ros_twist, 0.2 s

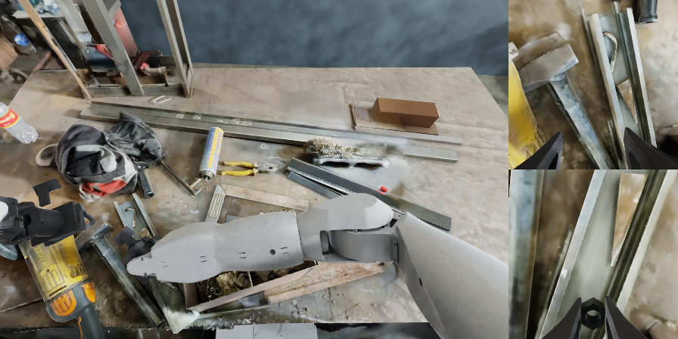R 316 346 73, 18 30 -94, 81 -59 -4, 18. L 375 503 186, 27 -6 -96, 35 -92 16, 50. Base. Head 0 58. Camera 160 61 807, 53 0 -85, 0 -100 0

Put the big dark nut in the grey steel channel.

right_twist: {linear: {x: 0.007, y: 0.002, z: -0.003}, angular: {x: 0.00, y: -0.03, z: 0.01}}
right_gripper: {position: 0.000}
left_twist: {linear: {x: 0.000, y: 0.000, z: 0.000}, angular: {x: 0.00, y: 0.00, z: 0.00}}
left_gripper: {position: 0.050}
cmd_vel: {linear: {x: 0.000, y: 0.000}, angular: {z: 0.00}}
head: {pan: 0.00, tilt: 0.00}
